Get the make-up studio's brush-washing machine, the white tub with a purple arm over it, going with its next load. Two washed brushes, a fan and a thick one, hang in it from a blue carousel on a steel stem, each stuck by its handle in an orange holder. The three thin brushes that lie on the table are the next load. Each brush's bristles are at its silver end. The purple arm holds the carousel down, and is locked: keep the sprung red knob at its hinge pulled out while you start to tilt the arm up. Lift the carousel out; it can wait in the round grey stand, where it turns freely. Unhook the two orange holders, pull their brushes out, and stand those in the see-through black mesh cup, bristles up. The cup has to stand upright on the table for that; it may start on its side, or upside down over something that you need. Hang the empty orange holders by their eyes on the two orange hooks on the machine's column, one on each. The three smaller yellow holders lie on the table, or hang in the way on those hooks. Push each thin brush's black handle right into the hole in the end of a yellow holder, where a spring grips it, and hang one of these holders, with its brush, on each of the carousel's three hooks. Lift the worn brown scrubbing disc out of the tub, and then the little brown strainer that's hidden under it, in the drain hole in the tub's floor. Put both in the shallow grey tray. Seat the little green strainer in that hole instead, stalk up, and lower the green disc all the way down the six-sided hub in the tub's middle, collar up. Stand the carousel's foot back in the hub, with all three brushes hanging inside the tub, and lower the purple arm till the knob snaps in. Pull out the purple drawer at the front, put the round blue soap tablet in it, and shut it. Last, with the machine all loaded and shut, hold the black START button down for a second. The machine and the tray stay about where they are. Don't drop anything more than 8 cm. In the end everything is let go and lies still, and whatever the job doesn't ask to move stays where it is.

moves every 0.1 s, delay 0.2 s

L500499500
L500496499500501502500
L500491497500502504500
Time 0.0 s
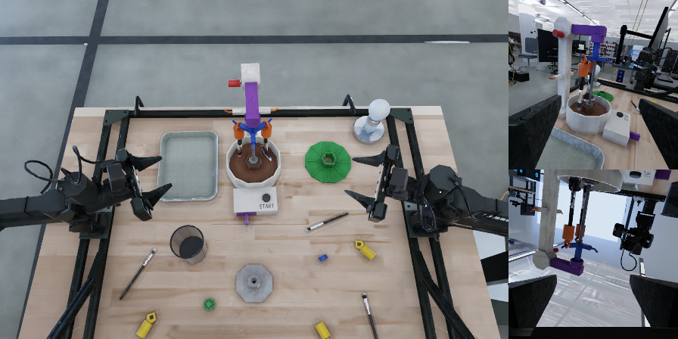C565 R558706342404502530471518406080 L445705346591495541541492409080

L500487495500503506500
L500482493500504507500
L500479493500504508500
L500477492499505509500
L499475490499506511500
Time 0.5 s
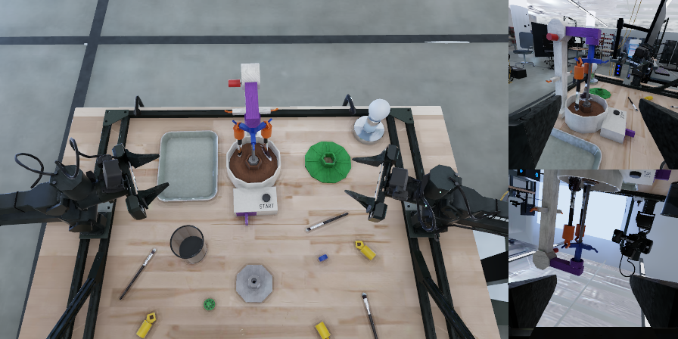C565 R558706342404502530471518406080 L444698344593503538538496407080

L498473489499507512500
L497472488499507512500
L497472489499507513500
L496472488499507514500
L495472488499507514500
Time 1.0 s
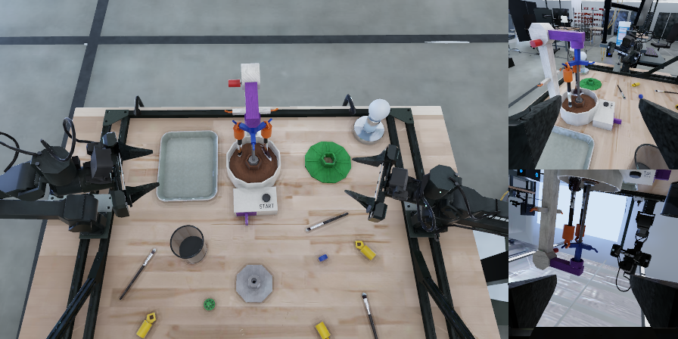C565 R558706342404502530471518406080 L443685339594521527528501404080

L494474487499507514500
L494475488499507513500
L494477488498507513500
L493478489498507512500
L492481489498506512500
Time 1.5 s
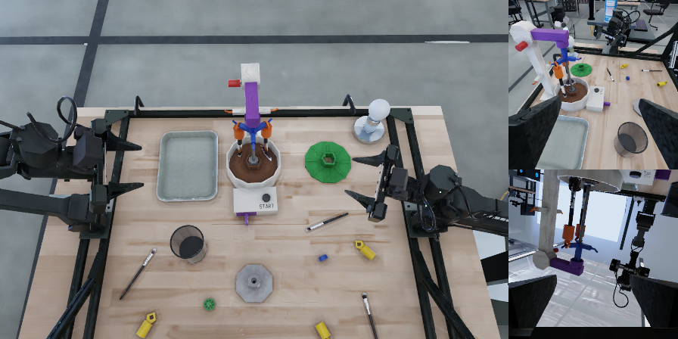C565 R558706342404502530471518406080 L440671333589543516516504401080

L492483490498506511500
L493487491498505511500
L494488492498504509500
L494491493499504508500
L494493495499503506500
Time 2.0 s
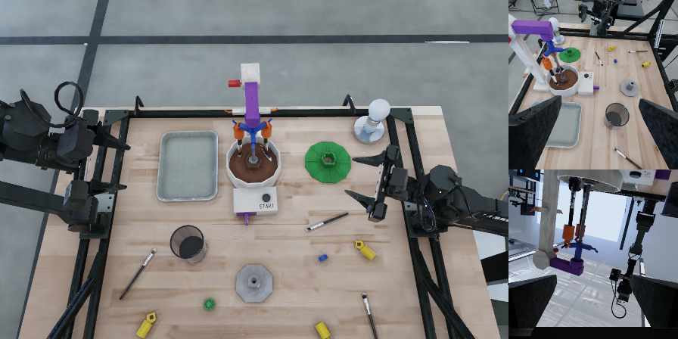C565 R558706342404502530471518406080 L436662328580560505505503400080

L496495496499502505500
L498498498499501503500
hold
hold
hold
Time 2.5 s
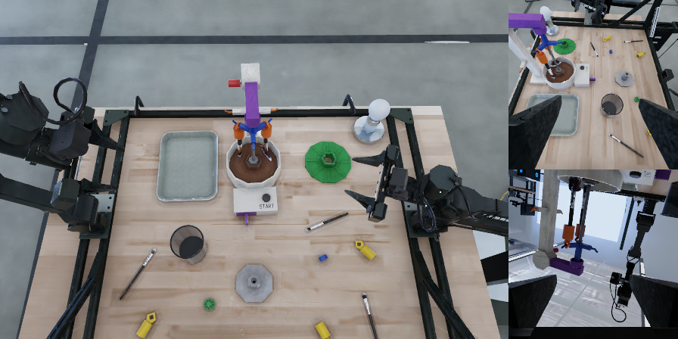C565 R558706342404502530471518406080 L433659326575566502501501400080

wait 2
L506500501
L520500504
L539501511
L555504522
L566508538499500500500
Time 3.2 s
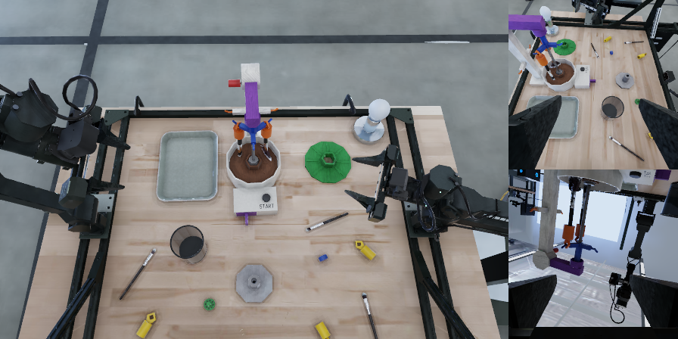C565 R558706342404502530471518406080 L439659327575566502501501400080

L570514556498500498500
L567521573498500497500
L556526587500500495500
L541529594501499494500
L525531593501499493500
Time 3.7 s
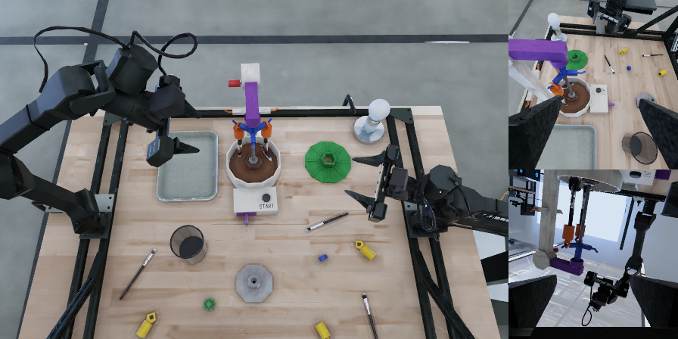C565 R558706342404502530471518406080 L472668354575566500502499400080

L511529583501499493500
L502524565501499495500
L499515540501499497500
L499506515
L500500503
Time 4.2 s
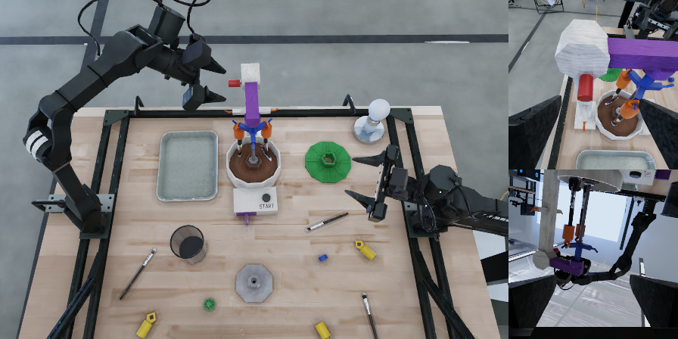C565 R558706342404502530471518406080 L480682394581559503504500400080

hold
hold
hold
hold
R500499500
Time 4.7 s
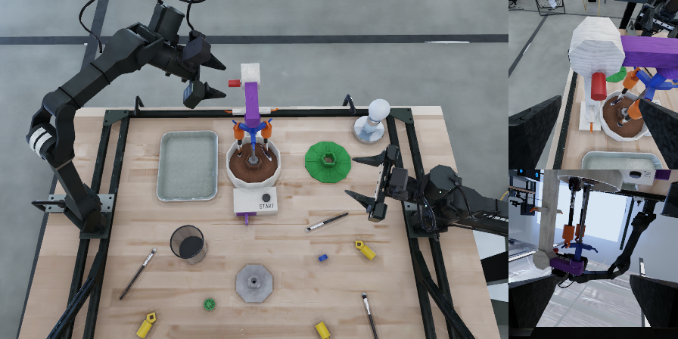C565 R558706342404502530471518406080 L480683396581558503504500400080

R499494500503499499500
R497488500507498498500
R494481500510498498500
R491476500512497498500
R488472501515496497500
R485469503518495496500
R480467505520495496500
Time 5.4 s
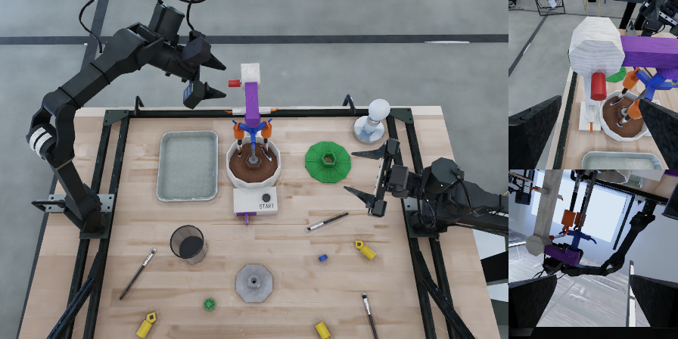C565 R555698343404501527475533409080 L480683396581558503504500400080

R476467508522495496500
R471467511523495496500
R468469515524495496500
R465472518525494497500
R462477523525494497500
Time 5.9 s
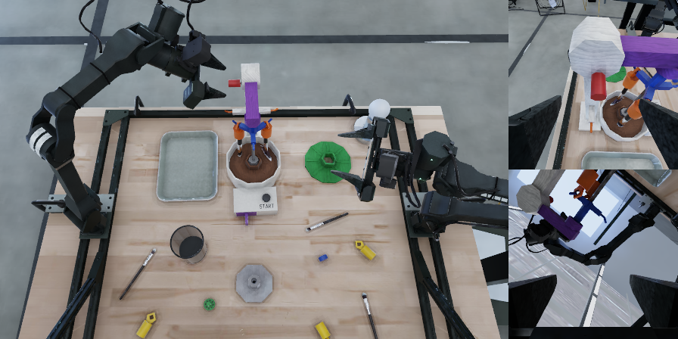C565 R543682347402501518487565425080 L480683396581558503504500400080

R461481526525494498500
R462487529525494498500
R464492531524495499500
R465497533523495499500
R468502533522495500500
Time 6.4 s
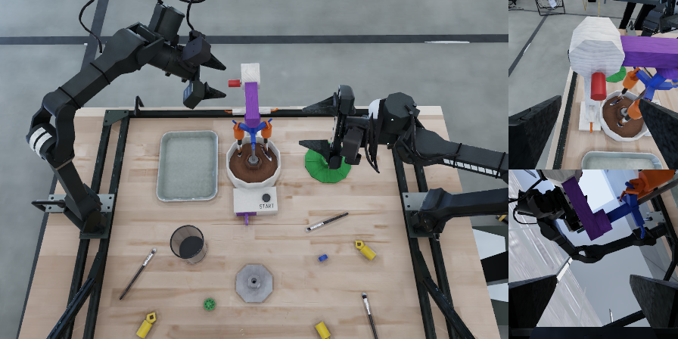C565 R524674360400501507498590457080 L480683396581558503504500400080

R473505532520496500500
R477508529517496500500
R481508526515497500500
R486509521512497500500
R491507516509498501500
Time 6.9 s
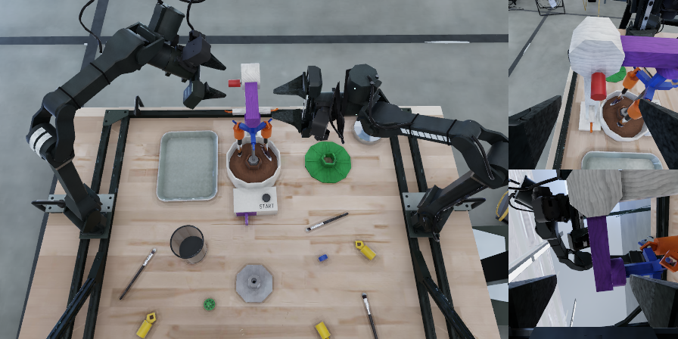C565 R510677376400501500501599490080 L480683396581558503504500400080

R494504509505499501500
R497501503
hold
hold
hold
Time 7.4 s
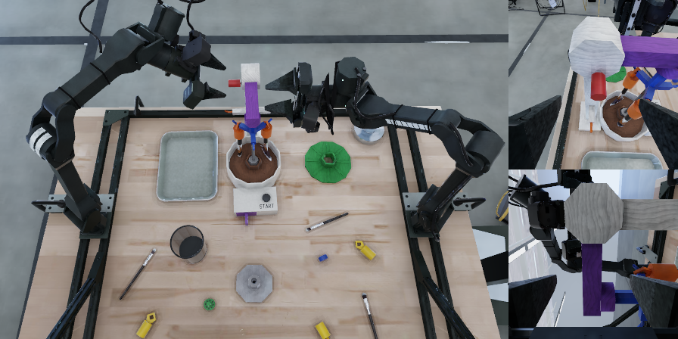C565 R506679382400500497500600500080 L480683396581558503504500400080

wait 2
R497500500500500500468 L503501500500500499460
R494499499501500500468 L505501501501500499460
R493500499500500500479 L506502501501500499465
R494500500 L506501501500500500484
R494500500 L505501501500499500494
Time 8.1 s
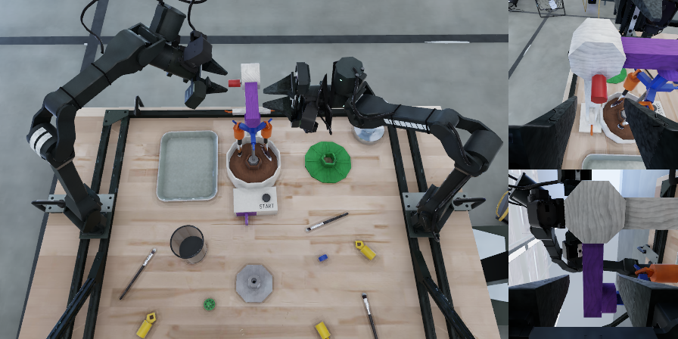C565 R504679381400500497500600501051 L482683396582557503504501400043

R494499500 L504500501
R496500500 L503501501
R496500500 L504501501
R495500500 L504503500
R495500500 L504503501
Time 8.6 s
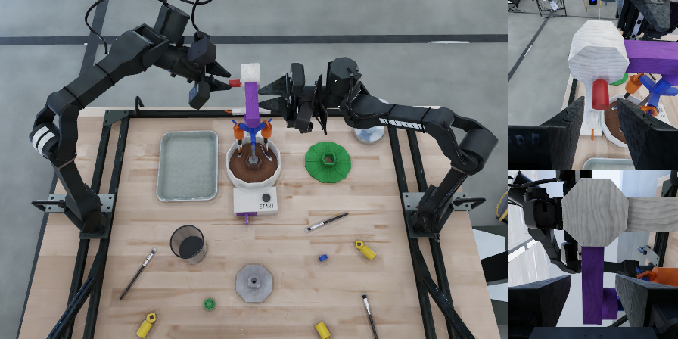C565 R502679381400500497500600501049 L484684397582557504504501400033

R495499499 L504504500
R495499500 L504503501
R496499501 L505503500
R496500500 L504503501
R495500500 L504503501
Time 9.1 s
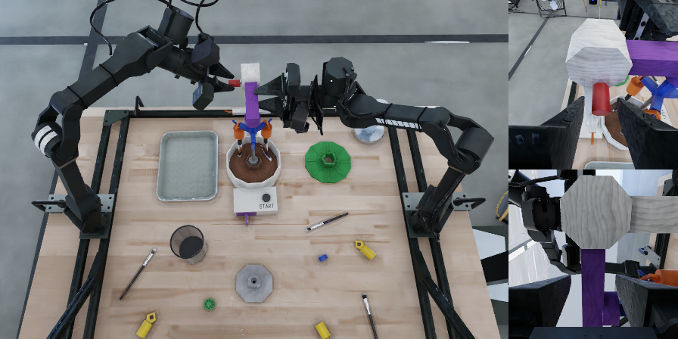C565 R499679381400500497500600501049 L486685397582557504504501400033

R495500500 L503502501
R497500500 L502501500
hold
hold
hold
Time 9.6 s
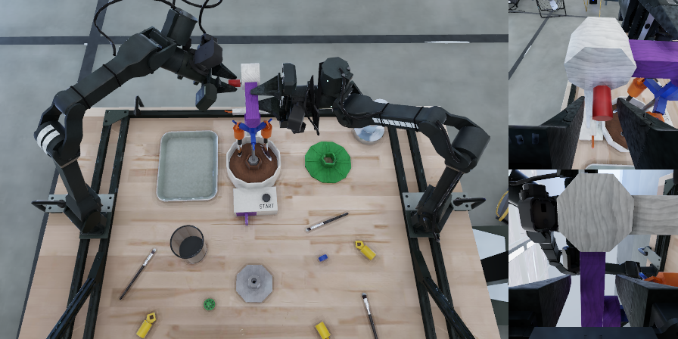C565 R497679381400500497500600501049 L487686397582557504505501400033

hold
R501500499500500500483 L500500500500500499468
R501500499500500500483 L500500500500500499468
R500500501500500500490 L500500500500500500481
L500499500500500500484
L500499500500500500483
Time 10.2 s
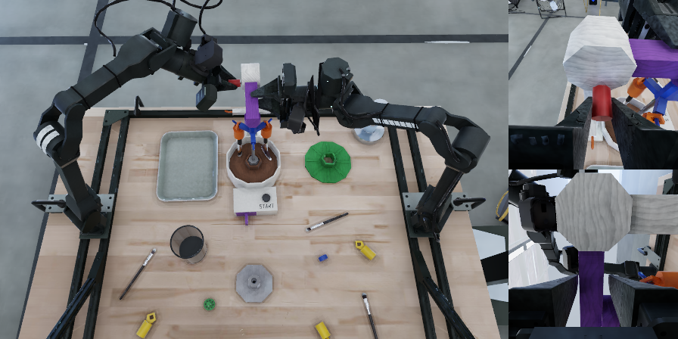C565 R497679381400500497500600501033 L487686397582557504505501400017

L500499500500500500484
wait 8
L498500500
L496500500
L495501500
L495500500
L495500499
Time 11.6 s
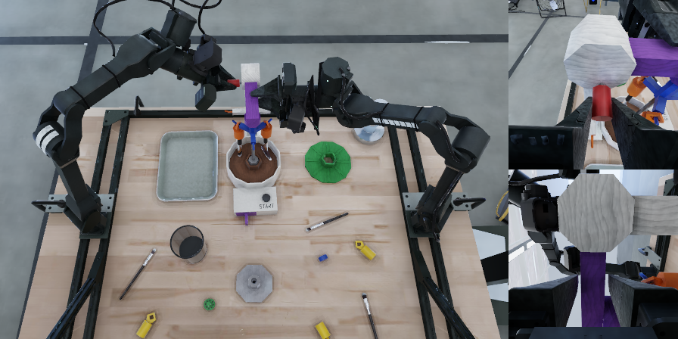C565 R497679381400500497500600501033 L486686397582557504505500400017

L495501500
R500496500492500500500 L497500500
R500492501484500499500
R500488501480499499500
R501486502480499500500
